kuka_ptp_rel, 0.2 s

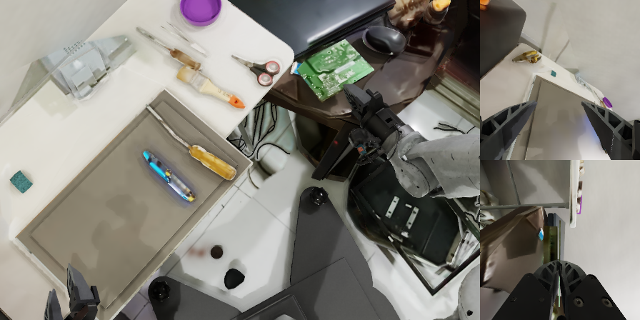R joints -38 -29 -34 -79 10 9 -60, 451 -371 99, 97 13 -22, 21 3 98, 2. L joints 140 -93 -118 -136 -55 28 -6, 308 311 233, 93 -1 -37, 23 -76 61, 74. Camera 163 42 1068, 24 -12 -96, -44 -90 0

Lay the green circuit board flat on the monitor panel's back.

R: PTP_REL {A1 3.45, A2 5.26, A3 -2.09, A4 -8.30, A5 -7.33, A6 1.52, A7 0.46}
R: GRIP(0.0)
L: GRIP(73.5)
